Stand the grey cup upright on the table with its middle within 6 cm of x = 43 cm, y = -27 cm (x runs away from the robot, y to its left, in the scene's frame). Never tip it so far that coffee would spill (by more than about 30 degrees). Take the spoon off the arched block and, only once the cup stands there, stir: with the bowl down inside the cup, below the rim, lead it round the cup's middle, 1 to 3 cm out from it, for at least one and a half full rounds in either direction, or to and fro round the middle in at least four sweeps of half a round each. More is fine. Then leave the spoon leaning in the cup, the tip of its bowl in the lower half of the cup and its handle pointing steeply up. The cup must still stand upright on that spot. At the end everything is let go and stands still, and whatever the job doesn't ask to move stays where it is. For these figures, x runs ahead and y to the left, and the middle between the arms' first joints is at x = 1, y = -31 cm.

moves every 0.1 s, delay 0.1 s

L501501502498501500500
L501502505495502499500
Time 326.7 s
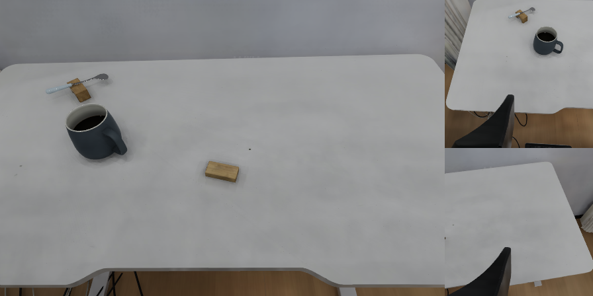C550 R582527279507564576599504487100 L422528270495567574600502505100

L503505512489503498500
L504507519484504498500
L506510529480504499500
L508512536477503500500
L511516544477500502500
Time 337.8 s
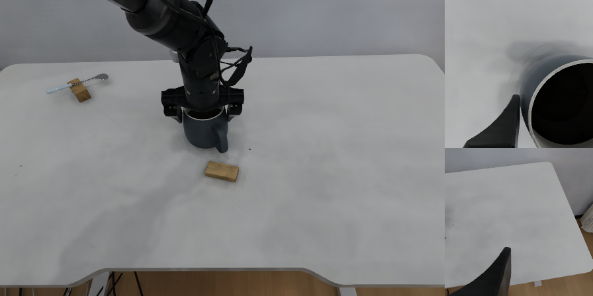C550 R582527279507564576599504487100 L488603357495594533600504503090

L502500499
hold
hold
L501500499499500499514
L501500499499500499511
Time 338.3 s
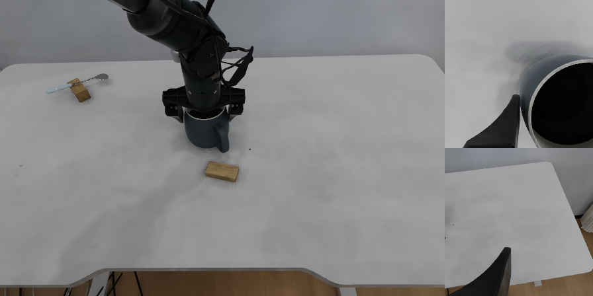C550 R582527279507564576599504487100 L489603357495594533600504503091

L500500499500500500509
L497499500
L496499501
L497499500
L497499500
L497496499
L497493498
L497484495
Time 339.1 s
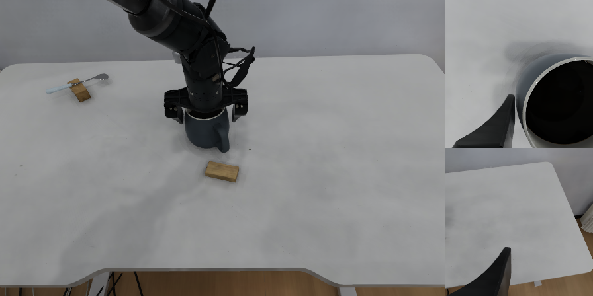C550 R582527279507564576599504487100 L490603356496594533600503504099

L497476493
L490470493498502501500
L483468494497504502500
L470472498495508503495
L459476503494510504495
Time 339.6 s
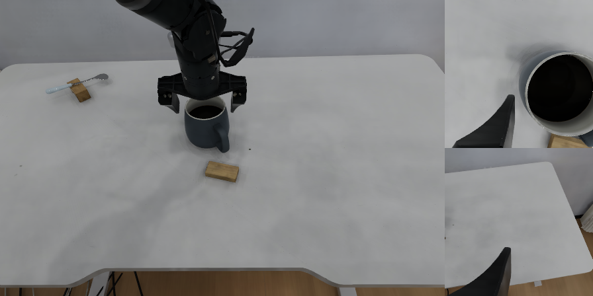C550 R582527279507564576599504487100 L487592355497595532600503498098

L446484509492512505492
L440489512492514504494
L437492512492516503492
L437494513492517501494
L438495513494518500491
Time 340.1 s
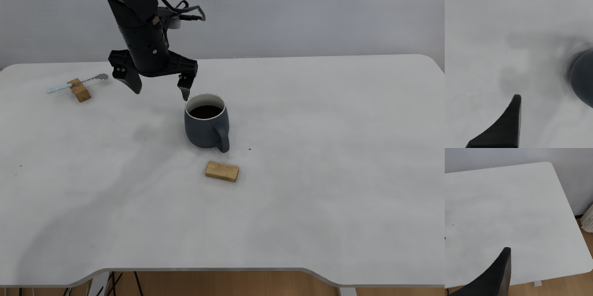C550 R582527279507564576599504487100 L467588359498597524598507481087

L438496514495518499494
L440495515498518497492
L441495517500518496494
L441496518502518496491
L441496518504519496494
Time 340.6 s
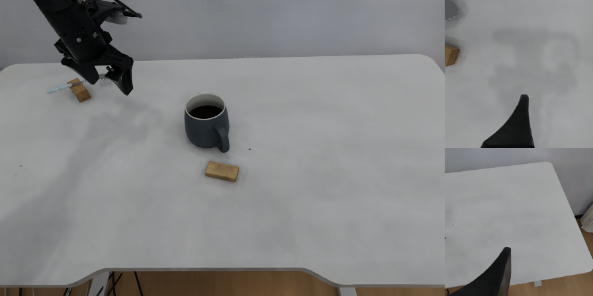C550 R582527279507564576599504487100 L441587365506598518590502457074

L441501517505519496491
L441504516506520496494
L442505516508520497491
L442505516510520497494
L443507515511520499492
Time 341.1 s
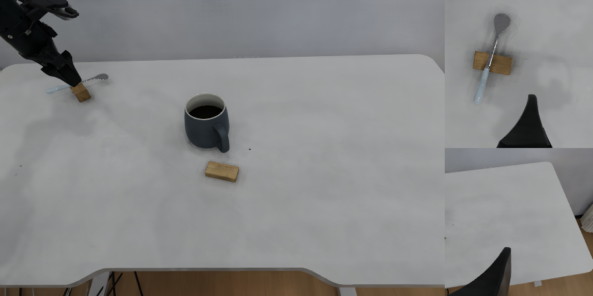C550 R582527279507564576599504487100 L416587373516595525576504435061

L445509515512520499494
L452510513512518500493
L460509510511516501500
L473507507508511500500
L482505505506508500500
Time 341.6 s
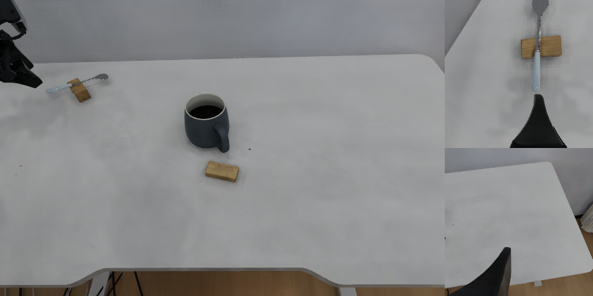C550 R582527279507564576599504487100 L394591379523590536556518419052

L492503502503504499500
L497501500
hold
hold
hold
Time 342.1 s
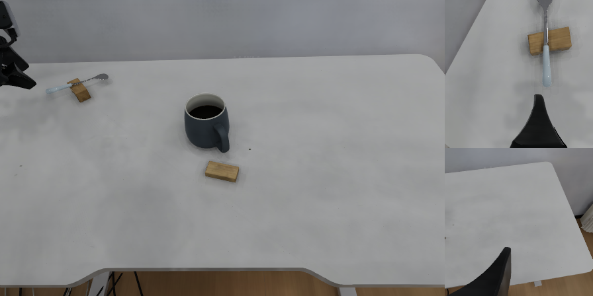C550 R582527279507564576599504487100 L393592379524589538553521417052

hold
hold
hold
hold
hold
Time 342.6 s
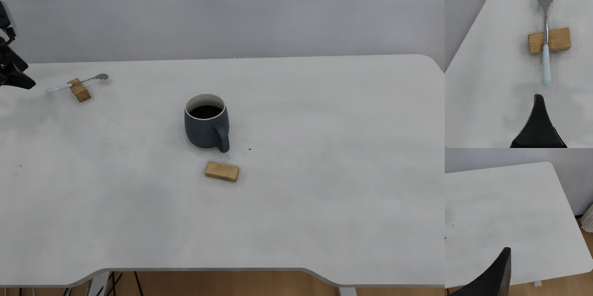C550 R582527279507564576599504487100 L392592379525589538553520418052

hold
L501506504
L503513508
L506523514
L509528516
L510522513
L510520510
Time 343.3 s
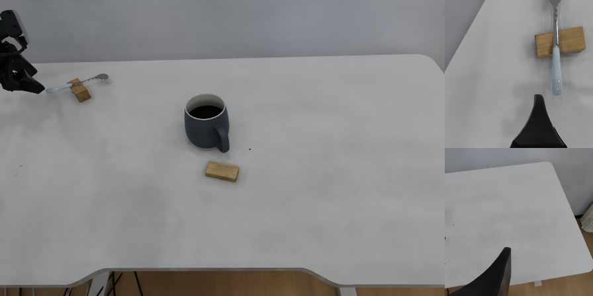C550 R582527279507564576599504487100 L394601384526589538553520418052

L508517510
L507516509
L506515507499501501500
L506511505
L505509504
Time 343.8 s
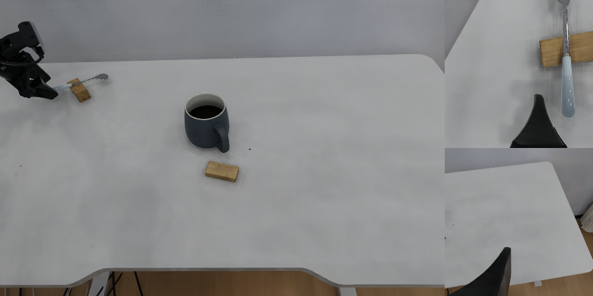C550 R582527279507564576599504487100 L395606387526589538553520418052

L505508504
L505508504
L505508503
L506508503
L505506502
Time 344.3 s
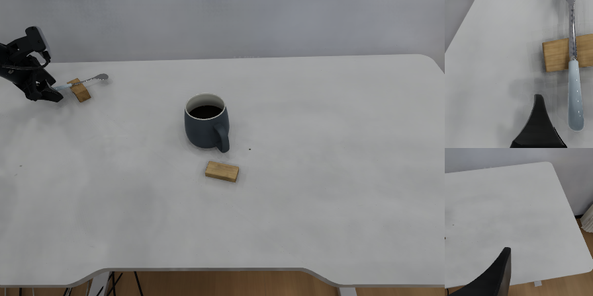C550 R582527279507564576599504487100 L396610388526589538553520418052

L504503501
L503501500
L503500501
L503500501
L503500500
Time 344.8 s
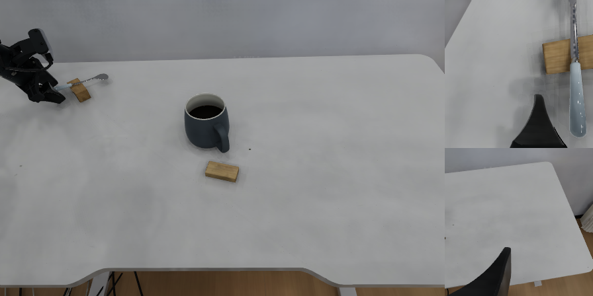C550 R582527279507564576599504487100 L396611389526589538553520417052

L503500500
hold
hold
hold
hold
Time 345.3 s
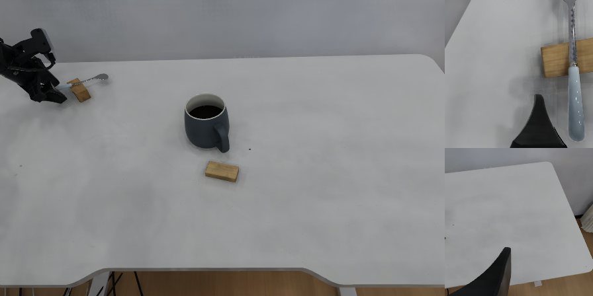C550 R582527279507564576599504487100 L397611389525589537552520417052

hold
L500500500500500500460
L500499500501500500460
L500500500500500500463
L499500500500500500481
L500498501501500500491
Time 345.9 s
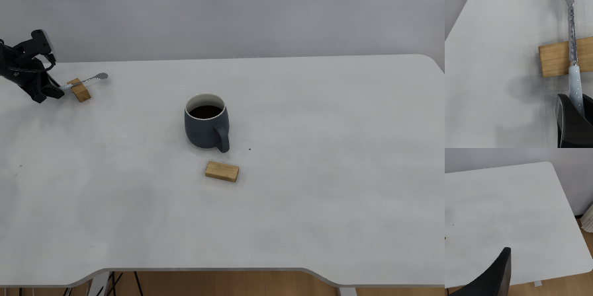C550 R582527279507564576599504487100 L397611388525590537552519417010

L499498502501500500491
L499499501501500500491
L500496501
L499493501
L502485500499497498491
L504478499499495496491
L508470498497489492491
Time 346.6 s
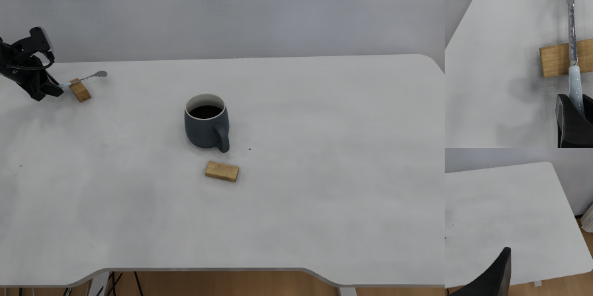C550 R582527279507564576599504487100 L397609389525589537553519418010

L513466496495485488491
L520463493492479483491
L526463492490476480491
L530464490488474479491
L532465489487473478491
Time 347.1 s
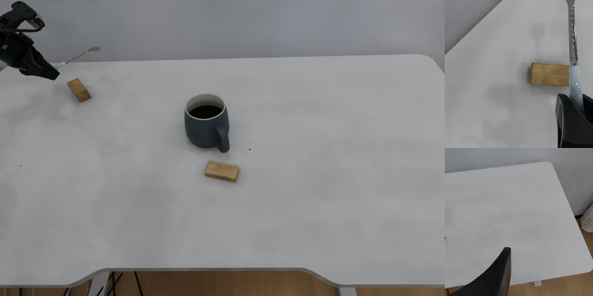C550 R582527279507564576599504487100 L404594387533587537576499436010

L534466488486473478491
L535467488485473478491
L537468488484474478491
L539470487483475478491
L541472486482476478491
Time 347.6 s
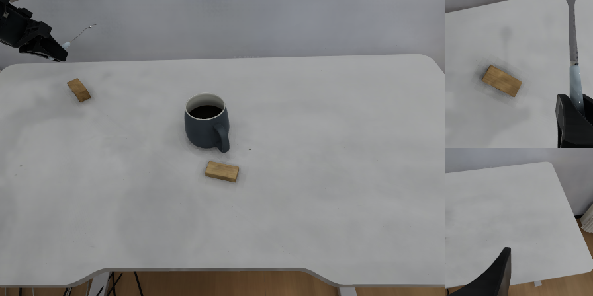C550 R582527279507564576599504487100 L415582383542584535589468467010

L542473485481476478491
L542475484480477478491
L543476484479478479491
L544479484478479479491
L545480483477479480491
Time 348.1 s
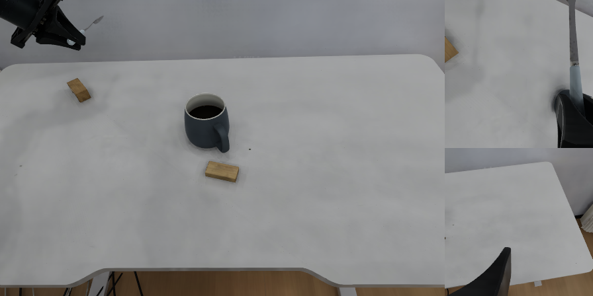C550 R582527279507564576599504487100 L431572378555578530580441508010

L546482483476480480491
L546483483475481481491
L547485482474482481491
L547486482473483482491
L547488481472484483491
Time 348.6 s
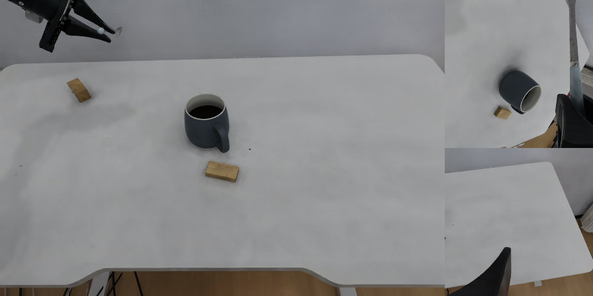C550 R582527279507564576599504487100 L449566372567571522555433550010

L547489481471485483491
L547490481469485484491
L547491481469486485491
L547493481468487486491
L548496480467488487491
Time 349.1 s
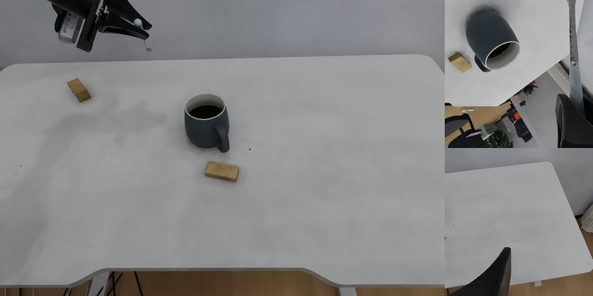C550 R582527279507564576599504487100 L468562365577563512528451582010

L547499480466489488491
L546501480465490489491
L540501483469492491491
L534500486474493492491
L524499491481495494491
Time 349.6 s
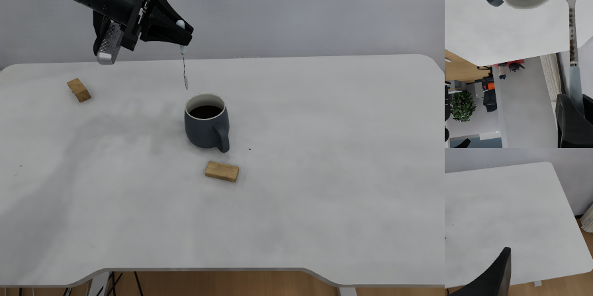C550 R582527279507564576599504487100 L486561358585553499509488599010

L517500494486497496491
L509500496492499498491
L505500497496500498491
L503500498
L503501498
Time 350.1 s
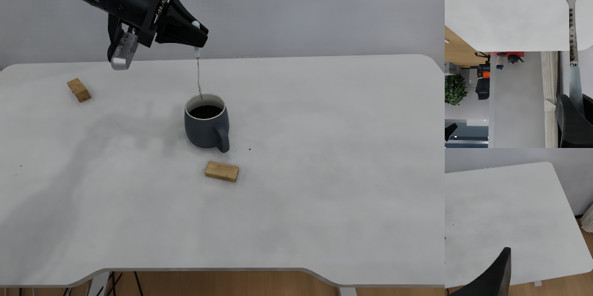C550 R582527279507564576599504487100 L491561356586550496505501600010

L502501498
L502501498
L502501498
hold
hold
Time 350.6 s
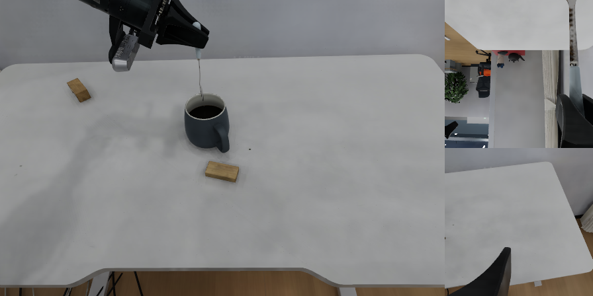C550 R582527279507564576599504487100 L491561356587549494505502600010

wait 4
L500504500
L500508500
L500518500
L500527501
L499536501
L499543502
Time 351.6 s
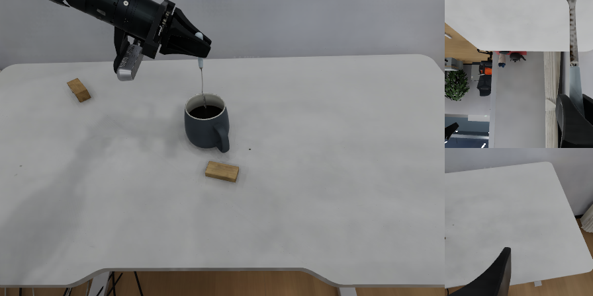C550 R582527279507564576599504487100 L492567355587548493506504600010

L498542502
L498539503
L498528503
L498519504
L498510504
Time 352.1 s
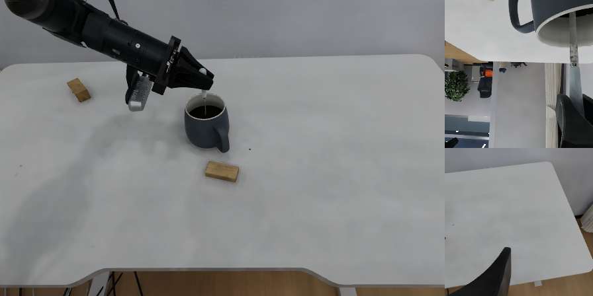C550 R582527279507564576599504487100 L492582354587548492506505600010

L498504504
L498502504
L498502504
L498502504
L498502504
L498502503
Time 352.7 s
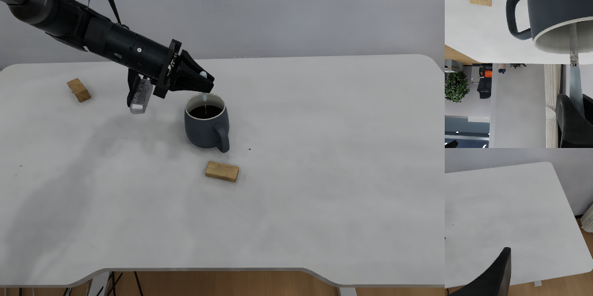C550 R582527279507564576599504487100 L492583355587548493506503600010

L498501502
hold
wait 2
L494500504
L488500507
L487500498
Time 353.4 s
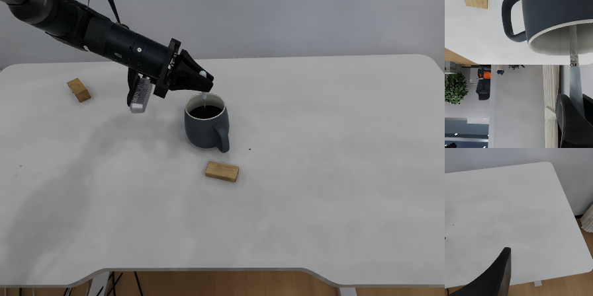C550 R582527279507564576599504487100 L491583356587549495505502600010

L487500486
L498499480
L508496480
L517495488
L522495493
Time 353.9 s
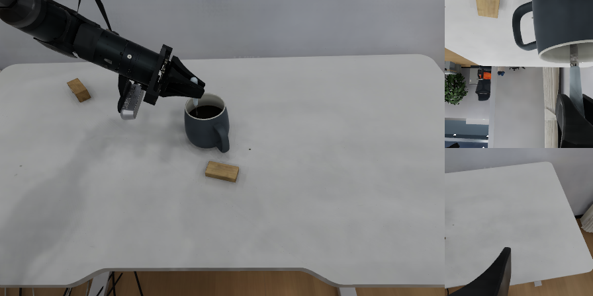C550 R582527279507564576599504487100 L489584352587549495505503600010

L523495500
L521495506
L516496513
L511499516
L502501516
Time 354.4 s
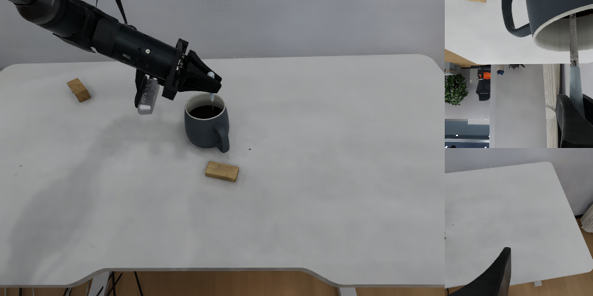C550 R582527279507564576599504487100 L496583357587548496504501600010

L496501514
L489500509
L484500505
L480500499
L480500494
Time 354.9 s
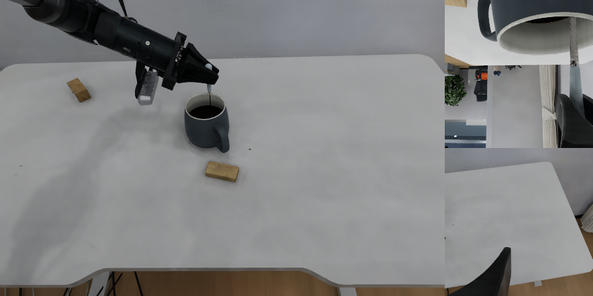C550 R582527279507564576599504487100 L493584362587549496504501600010

L483499486
L487498479
L494496476
L499494477
L507494480
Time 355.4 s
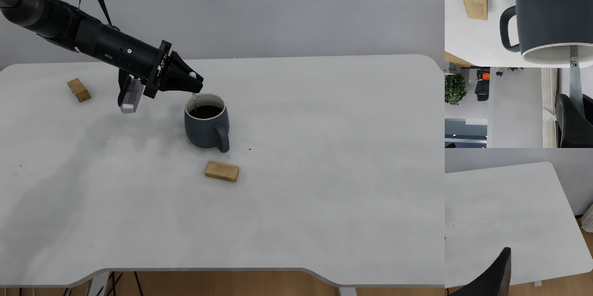C550 R582527279507564576599504487100 L487585355587549494505503600010

L513495483
L519495489
L523495493
L522495500
L521495506
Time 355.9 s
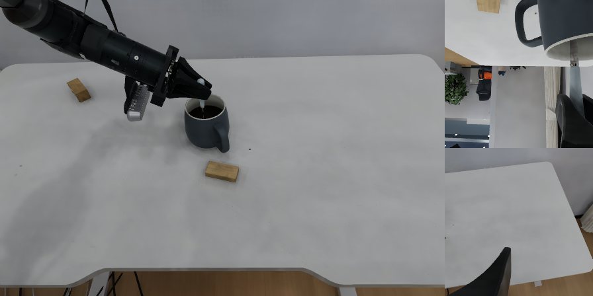C550 R582527279507564576599504487100 L493584352587549494505502600010

L516496514
L511499517
L502500516
L496501514
L489500509
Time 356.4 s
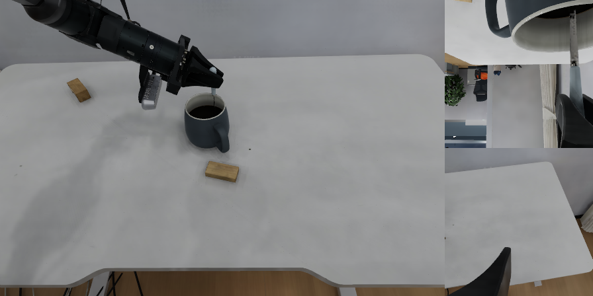C550 R582527279507564576599504487100 L496583359587549496504500600010

L484500506
L480499499
L480499493
L483499486
L487498480
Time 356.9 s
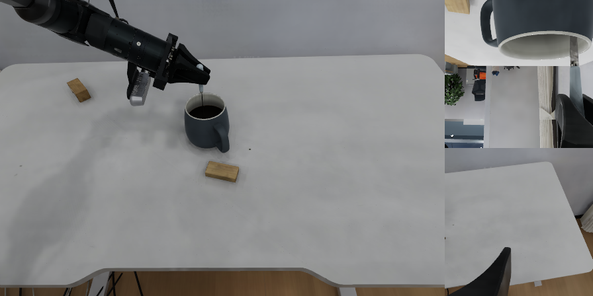C550 R582527279507564576599504487100 L489585361587549496503503600010

L494495477
L500494476
L502495483501501499491
L502496490503500498491
L502499492507500495491
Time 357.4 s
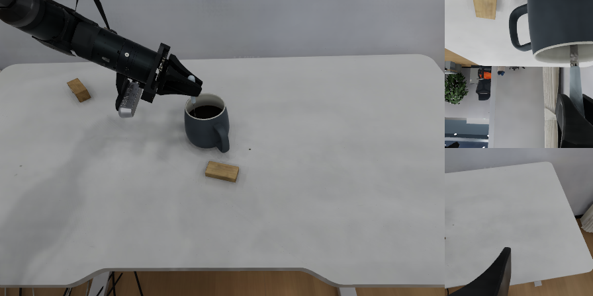C550 R582527279507564576599504487100 L487585354587549494505503600010

L502501490509500493491
L501503489511500491491
L499504489512500491491
L499503491511500492491
L499503490508500493491
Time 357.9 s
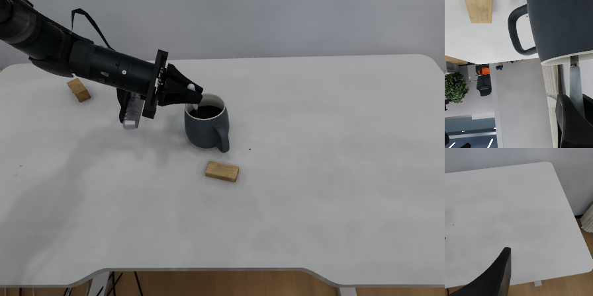C550 R582527279507564576599504487100 L487586351591541501504488599010

L500502491504501495491
L501501493501501497491
L501500494499501498540
L501500494498501499540
L501500494498501499536
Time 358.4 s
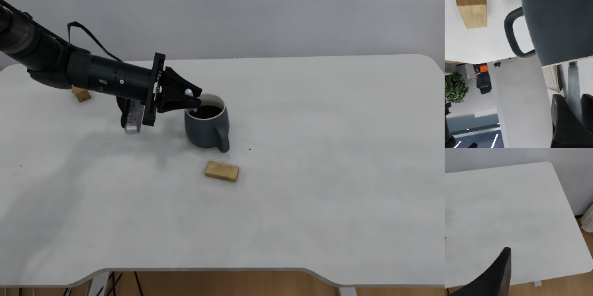C550 R582527279507564576599504487100 L487587350593537504503481598038

L501500494498501499517
L501500494498501499505
L501500496
L500500498
hold
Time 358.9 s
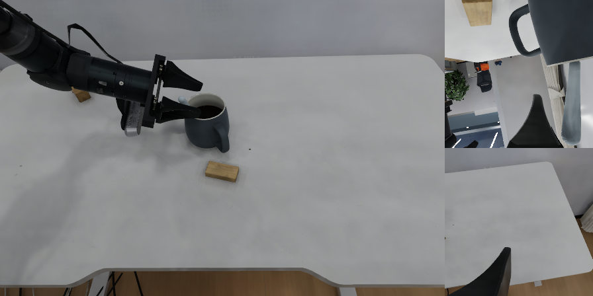C550 R582527279507564576599504487100 L487587349593537503504482598054

L495497499
L490495499
L480487499
L472477500
L469467501
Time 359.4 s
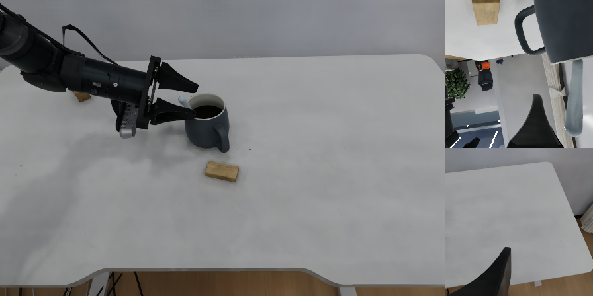C550 R582527279507564576599504487100 L483585348593536502504484599054

L471462501
L479468500
L487475499
L493485499
L497491500
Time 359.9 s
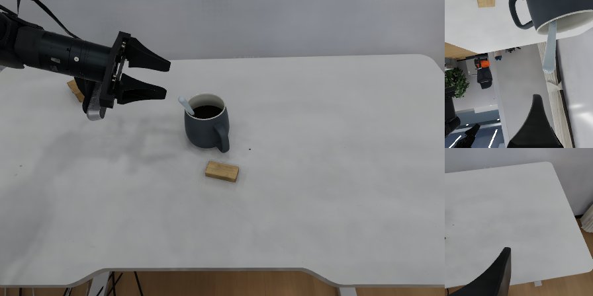C550 R582527279507564576599504487100 L474574348593536503504483598054

L498495500
L499496501
L499496501
L499495501
L499496501
L499498501
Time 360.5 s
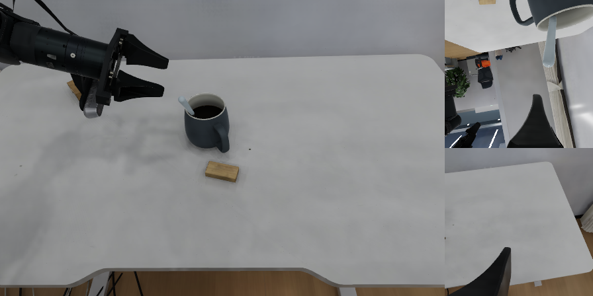C550 R581527279507564576599504487100 L474573348593536503504483598054

hold
hold
hold
hold
hold
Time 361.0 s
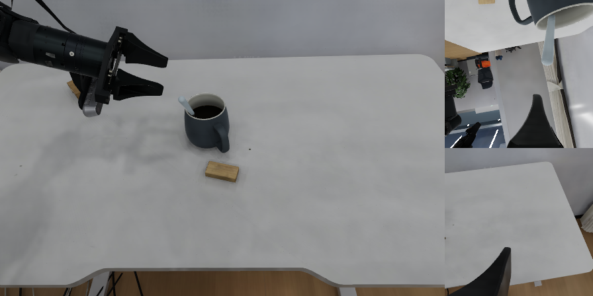C550 R581527279507564576599504487100 L474573348593536503504483598054

hold
hold
hold
hold
hold
